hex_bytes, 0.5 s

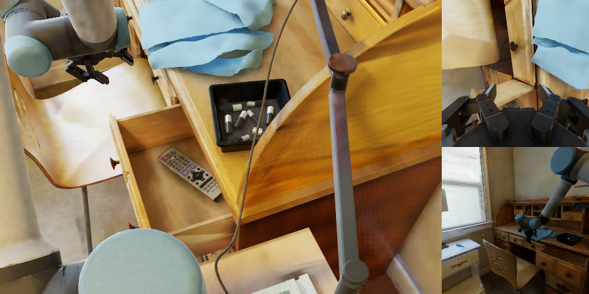R -241 816 852, 56 81 17, 79 -58 17, 71. Camera 854, 0 79 61, 100 0 0

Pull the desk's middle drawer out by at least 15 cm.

ADC60EB3B6C48806CD3E1
